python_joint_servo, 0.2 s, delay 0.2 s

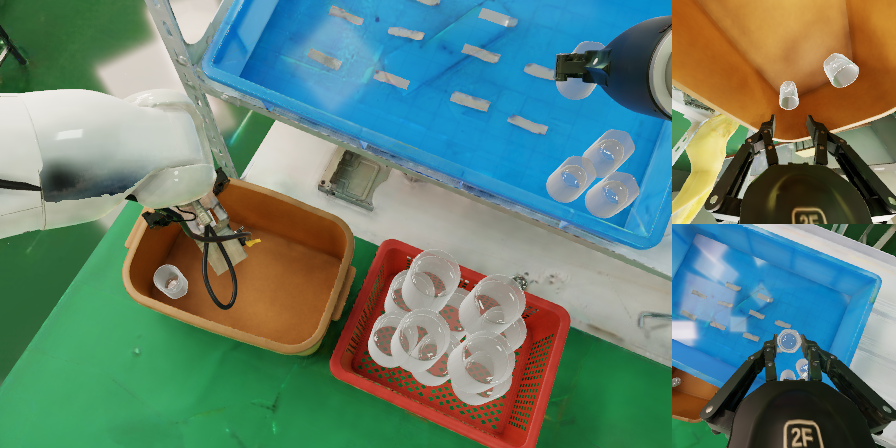R joints 149 -80 -103 40 -78 -68 100, 694 -118 405, 63 13 -77, 32 -94 11, 39. L joints -134 69 128 -72 90 69 -17, 495 320 112, 20 30 -93, -83 55 0, 56. Camera 248 -7 886, 36 13 -92, 35 -94 0
right.servo_j([2.609, -1.397, -1.806, 0.699, -1.367, -1.185, 1.748])
right.gripper.move(0.039)
left.servo_j([-2.339, 1.208, 2.230, -1.261, 1.565, 1.199, -0.301])
left.gripper.move(0.056)

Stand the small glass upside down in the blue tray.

right.servo_j([2.596, -1.407, -1.800, 0.669, -1.361, -1.181, 1.730])
right.gripper.move(0.000)
left.servo_j([-2.314, 1.214, 2.224, -1.275, 1.613, 1.198, -0.332])
left.gripper.move(0.054)
